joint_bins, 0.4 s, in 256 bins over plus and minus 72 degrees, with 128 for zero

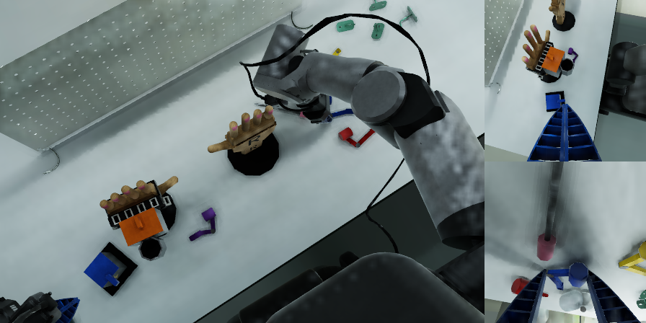R joints -72 -33 99 -41 93 -76 62, 371 -346 16, -24 -39 -89, 85 -52 0, 54. L joints 35 87 46 -125 -59 -72 -33, 261 274 321, 14 -55 -82, -97 -26 0, 0. Camera 189 9 1055, 17 -10 -98, -53 -85 0

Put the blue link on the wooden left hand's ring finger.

119 108 123 98 122 122 139 123 128 128 128 128 128 128 128 0
